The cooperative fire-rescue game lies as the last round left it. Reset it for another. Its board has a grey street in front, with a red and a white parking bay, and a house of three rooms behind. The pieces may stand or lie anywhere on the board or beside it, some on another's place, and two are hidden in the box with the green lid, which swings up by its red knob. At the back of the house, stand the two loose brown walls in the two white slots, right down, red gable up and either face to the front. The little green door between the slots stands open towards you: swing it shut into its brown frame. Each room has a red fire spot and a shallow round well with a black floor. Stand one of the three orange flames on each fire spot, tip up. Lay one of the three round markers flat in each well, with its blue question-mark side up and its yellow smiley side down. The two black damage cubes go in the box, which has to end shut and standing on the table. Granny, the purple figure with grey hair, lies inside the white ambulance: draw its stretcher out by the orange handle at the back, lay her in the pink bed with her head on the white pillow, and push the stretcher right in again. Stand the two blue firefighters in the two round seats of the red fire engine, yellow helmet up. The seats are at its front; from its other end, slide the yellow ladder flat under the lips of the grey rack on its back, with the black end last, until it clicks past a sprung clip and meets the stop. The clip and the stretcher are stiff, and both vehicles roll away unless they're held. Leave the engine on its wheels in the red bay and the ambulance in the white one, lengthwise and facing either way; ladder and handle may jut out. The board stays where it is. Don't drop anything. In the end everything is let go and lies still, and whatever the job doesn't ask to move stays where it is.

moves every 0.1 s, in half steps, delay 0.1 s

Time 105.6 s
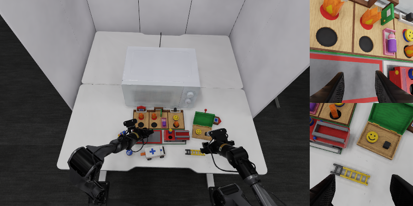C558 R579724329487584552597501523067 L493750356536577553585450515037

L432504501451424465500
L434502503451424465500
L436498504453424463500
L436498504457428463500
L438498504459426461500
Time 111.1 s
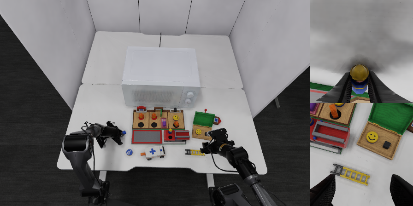C558 R579724329487584552597501523067 L460767359542586527447499585019

L512448499523518512490
L520440501532534524490
L540450495539554535490
L553462490539568541490
L561474490539574543490
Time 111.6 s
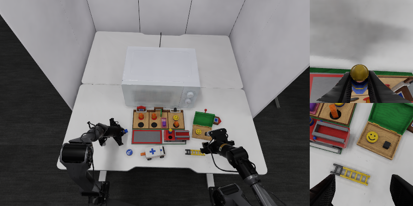C558 R579724329487584552597501523067 L467758358538586534472476593019

L563478490539576543490
L562478492543576545490
L562478494545576543490
L562478494547576543490
L562476496549576541490
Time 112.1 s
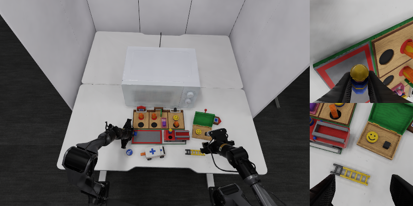C558 R579724329487584552597501523067 L480755354532586539532452581019

L562476496551576539490
L564474498553576536490
L566472497555576534490
L570470497556576532490
L572470495558574530490
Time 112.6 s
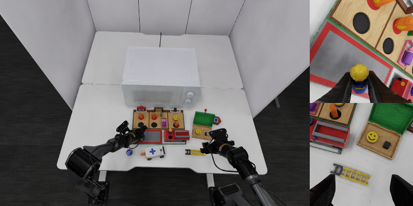C558 R579724329487584552597501523067 L493752352535580548578446532019

L574470495558574530490
L578472495558574528490
L580474492558574524490
L585472488562576522490
L591470486561576518490
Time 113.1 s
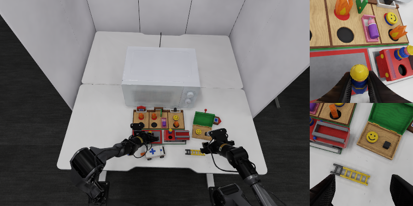C558 R579724329487584552597501523067 L508748350549568554587462468019

L599468483563574514490
L603466483561574510490
L603466487558568504490
L599468489552560500490
L576490503540546499490
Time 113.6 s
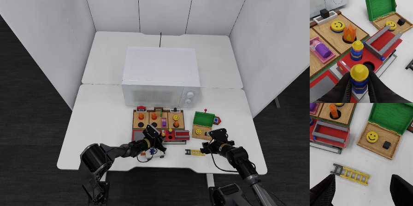C558 R579724329487584552597501523067 L526746346570554548561491421019

L555512516528532502490
L534520522516518501490
L520520525508508501490
L511504519
L509492515
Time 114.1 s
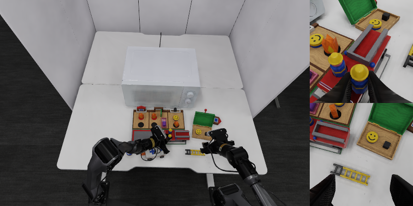C558 R579724329487584552597501523067 L532751348574552542550500413019

L509490511
L507490510
L507490508
L507490508
L507490508
L506490506
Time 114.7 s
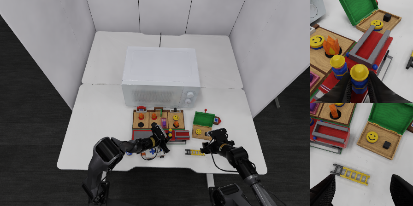C558 R579724329487584552597501523067 L533751349575551543550500413019

L504492502
L502496500
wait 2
L502502500498500498490
L502504502
L502506502
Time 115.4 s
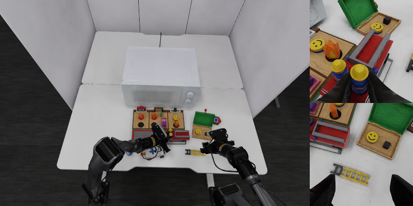C558 R579724329487584552597501523067 L533750350575550543549501413019

L500508502
L500508502
L500510502
L500510502
L498512502
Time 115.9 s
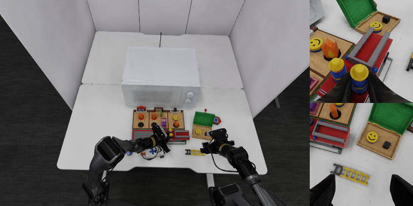C558 R579724329487584552597501523067 L534752349576550542548500412019

L500514502
L500516502
L500512502
L498508502
hold
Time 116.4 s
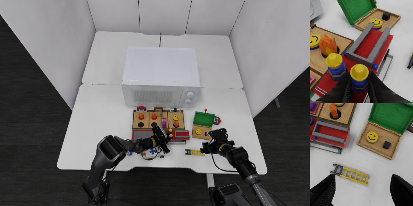C558 R579724329487584552597501523067 L534754349576550542548500412019

hold
hold
R500500500500500500481 L498502502498498498516
R500500500500500500481 L498502500500498498516
R500500500500500500491 L498502500500498500510
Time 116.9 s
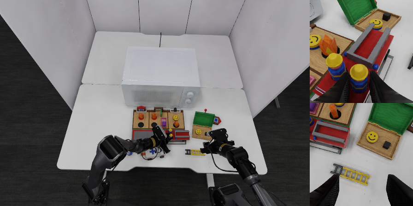C558 R579724329487584552597501523049 L534754350576549542548500412033

hold
L498506498
L498504496
L498504496
L498504498
R501512512492502497500 L487490493
R500524526484504495500 L477476490500498500500
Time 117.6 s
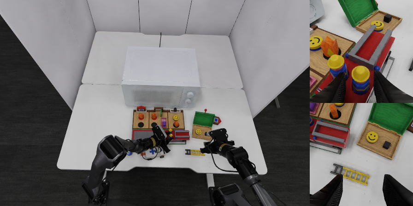C558 R579724330487584552597501523049 L534754350576549543549500413033

R502546552476506494500 L450452479502494502500
R501566570469506492500 L430432473504490506500
R502582592476504494500 L392434473499480518500
R501592604484502497500 L366444477494472528500
R501584600492500501500 L346458479486466533500
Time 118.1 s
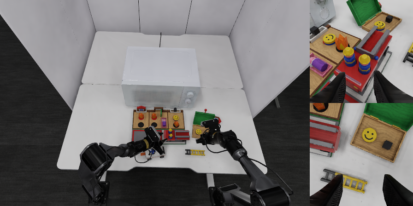C558 R579739344493594534598499521049 L518741345568554549557504418033

R501578594496500500500 L340464477482462535500
R499568572494500500500 L338466475478458532500
R500562556490502499500 L338466473472454528500
R500550534488502499500 L340466473467450522500
R500538522490502501500 L344466471467450516500
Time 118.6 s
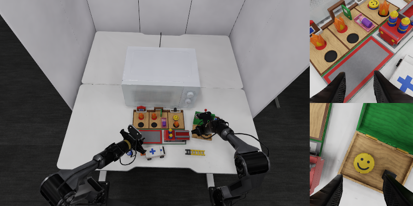C558 R579754359494596528598500521049 L484733340537574556578508437033

R501522508494502500500 L362462474470452508500
R502510502 L378462476476454504500
L400466481482460499500
L415470484488464499500
L437474488494472498500
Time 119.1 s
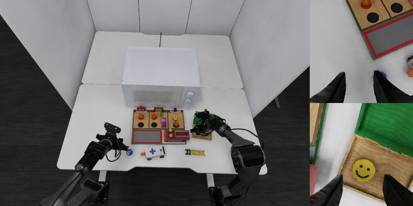C558 R578757360494596526598500520049 L459727336517585551594501466033

L453478491498478498500
L474482496500486498500
L486486501502494498500
L494488502
L498488502
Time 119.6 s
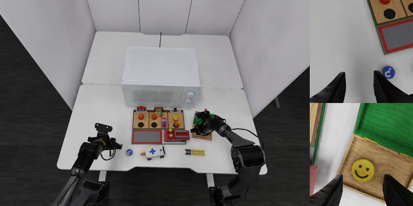C558 R579757360494597526598501520049 L453725334513586550597500475033

L498490502
L498490502
L498492502
L500494502
hold
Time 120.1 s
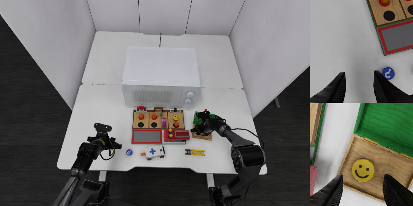C558 R579757360494597526598501520049 L453724335514585551597500475033

hold
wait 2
R500514502
R498528506
R499542510
R499548510
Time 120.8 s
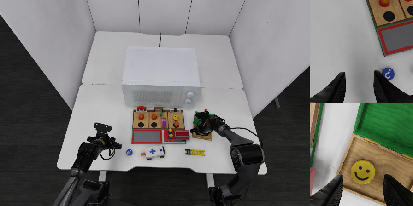C558 R579760361494597525598501520049 L453724335514585551597500475033

R499544508
R498538502
R500526498
R500514496
R500508494
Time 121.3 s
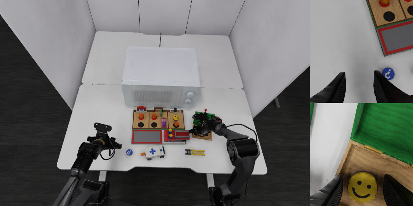C558 R578767363494596526598501520049 L453724335514585551597500475033

R502506494
R501506492
R501506492
R502504494
hold
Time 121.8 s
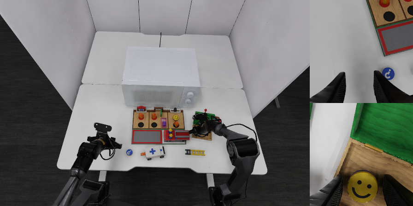C558 R578767362494597525598501520049 L453724335514585551597500475033

hold
hold
R500500500500500500475 L500500500500500500521
R500500500500500500475 L500500500500500500521
R500500500500500500488 L500500500500500500510
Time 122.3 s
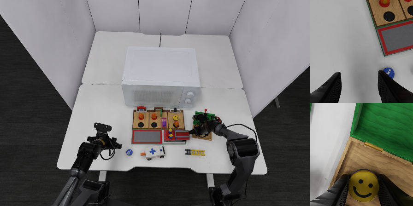C558 R579767362494597525598501520036 L453724335514585551597500475053

R500500500500500500489
R500500500500500500489
R498498500500500500489
R496482500506498502490
R494464500510498501490
R490438503524482496490
R486420507533466490490
